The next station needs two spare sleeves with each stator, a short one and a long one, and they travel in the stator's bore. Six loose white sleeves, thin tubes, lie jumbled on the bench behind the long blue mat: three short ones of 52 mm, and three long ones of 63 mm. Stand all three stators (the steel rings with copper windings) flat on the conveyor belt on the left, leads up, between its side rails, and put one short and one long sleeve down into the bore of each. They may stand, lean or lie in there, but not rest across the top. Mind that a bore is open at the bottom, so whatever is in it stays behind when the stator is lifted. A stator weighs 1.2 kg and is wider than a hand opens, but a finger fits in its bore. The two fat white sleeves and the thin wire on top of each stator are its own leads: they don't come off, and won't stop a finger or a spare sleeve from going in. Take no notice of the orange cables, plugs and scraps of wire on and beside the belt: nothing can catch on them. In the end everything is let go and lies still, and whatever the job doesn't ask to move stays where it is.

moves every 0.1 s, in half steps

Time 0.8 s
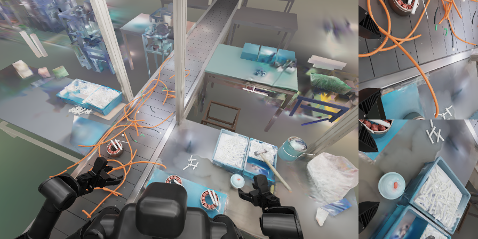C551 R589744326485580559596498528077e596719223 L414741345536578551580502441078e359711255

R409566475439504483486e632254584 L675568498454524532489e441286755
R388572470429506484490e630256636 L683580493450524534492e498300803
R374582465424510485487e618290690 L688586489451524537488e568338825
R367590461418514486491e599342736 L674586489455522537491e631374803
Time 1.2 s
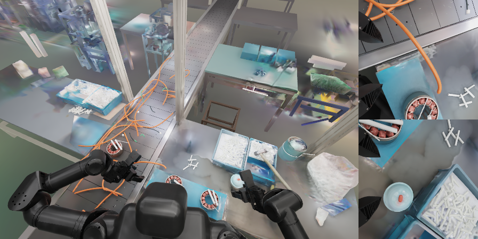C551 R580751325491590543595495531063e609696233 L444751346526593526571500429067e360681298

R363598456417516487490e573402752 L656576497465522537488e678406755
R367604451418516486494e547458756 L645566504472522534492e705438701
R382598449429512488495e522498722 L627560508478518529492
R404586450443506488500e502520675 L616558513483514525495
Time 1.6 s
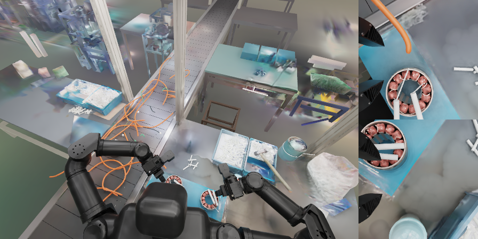C551 R560764321498600509597500525056e616687264 L472764346507600505560500420056e396669336

R441556465468500493500e493522596 L588550509488510518500
R468528486489500498500 L563540506492506512500
R487510498 L528522505497502505500
R494502498 L510508500
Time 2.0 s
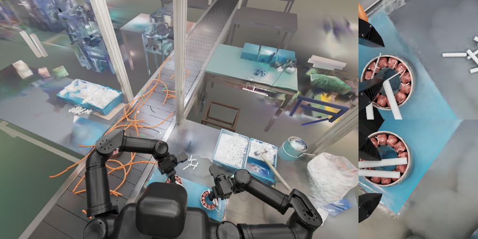C551 R554770318500600500597500525055e616689275 L483770347500600500556500417054e415671343

hold
hold
R503516502 L502518504
R508534506 L504534508
R506544502 L502546504
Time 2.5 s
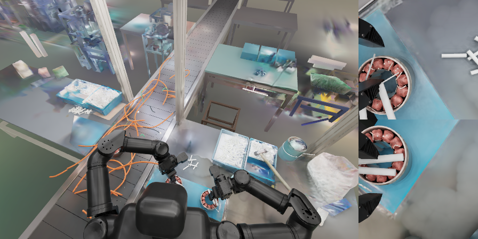C551 R554774319500600501597500525055e615690276 L484774349500600501556501417054e416673344

R501548498 L500548500
R499550497497500501495 L499550497497500501495
R501550496497500501495 L502550497497500501495
R501530496498502499460 L501530498500500500460
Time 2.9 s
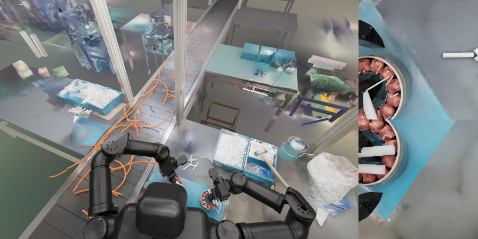C551 R555783319500600500597500525048e615692278 L484783349500600500556500417047e417679345

R498510496498502499460 L499512497500500500460e494522501
R498502499500500500460 L501502498500500500460e493518500
R501502498500500500470 L498502499500500500470
R501502498499500502470 L498502499500500500470
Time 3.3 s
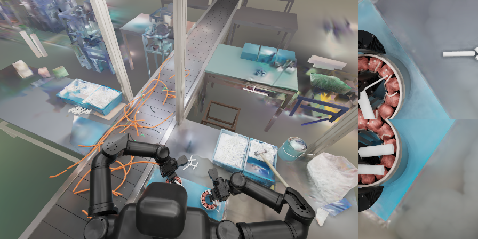C551 R554784319500600500597500525031e615693278 L484784348500600500556500417030e417682345

R501502498499500502470 L498502499500500500470
hold
hold
hold
R500494500 L495478504
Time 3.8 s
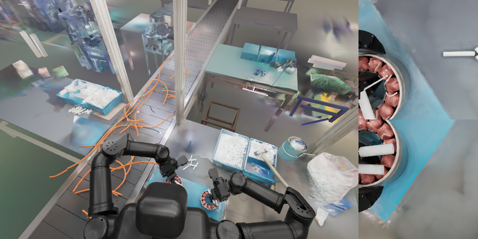C551 R554784319500600500597500525031e615693278 L484784348500600500556500417030e416681345

R498486499 L492456509
R491476503 L469450546
R480470508 L450458582
R463474519 L431474606
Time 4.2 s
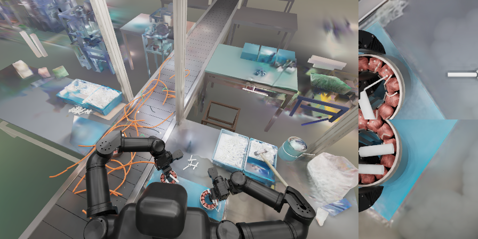C551 R553781319501600499597500524031e614692280 L474778358499600499555500417030e412678343

R454480522 L435482603
R446488524 L435488601
R443492524 L433490599
R440494525 L434490598
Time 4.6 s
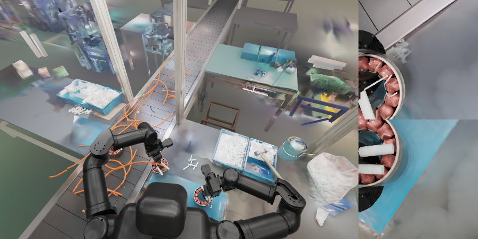C551 R542779323500600499597500524031e611695290 L459778379499600500555501417030e407680343

R441494523 L437490597e501480498
R442496521 L435490596e510470500
R442498521 L427486605
R446498524e468492558 L423488607
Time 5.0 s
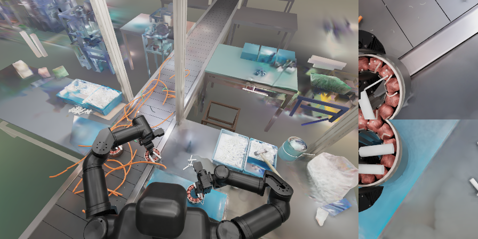C551 R531780327500600499597500524031e605697300 L444778397500600498556499417030e409678343

R447500522e466486557 L425492604
R458502520 L427506601
R464504514 L428522599
R471504511 L444530573
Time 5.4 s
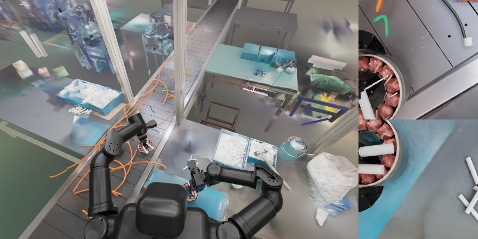C551 R523781330500600499597500525031e600696309 L430781416500600499555499417030e416684345

R477504509 L458528556
R488500507e490488515 L480514530
R495498504e493486510 L493502514
R497494505 L500492507
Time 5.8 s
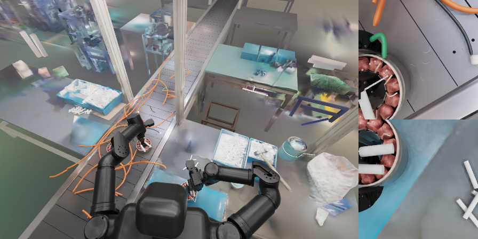C551 R522782331501600499597500524031e598696311 L426785420500600499556499417030e421691345

R493494503 L502490508
R493494503 L503492507
R495494504 L503492507
R496496502 L503492507
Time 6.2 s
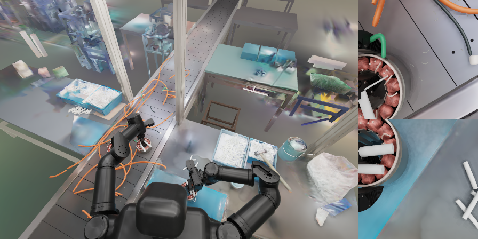C551 R522782331500600499597500524031e598695312 L427784420500600499556499417030e421691345

R496496502 L501492506
R497496501 L499494504
hold
hold
